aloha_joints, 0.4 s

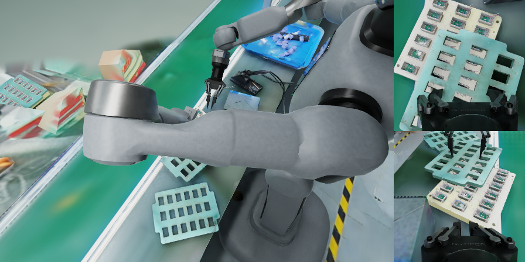R joints -17 41 -49 80 25 3 -60, 397 -112 46, -15 70 -70, 98 20 -2, 15. L joints -36 -57 121 -108 -73 19 8, 361 113 40, 3 -28 -96, -100 -7 -1, 83. Camera 97 509 904, 28 -47 -84, -86 -51 0
[-0.632, -0.998, 2.120, -1.883, -1.266, 0.335, 0.132, 0.82, -0.294, 0.714, -0.852, 1.399, 0.431, 0.054, -1.051, 0.15]

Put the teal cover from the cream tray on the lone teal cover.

[-0.708, -1.002, 2.110, -1.922, -1.307, 0.402, 0.167, 0.60, -0.293, 0.714, -0.852, 1.399, 0.431, 0.054, -1.051, 0.16]
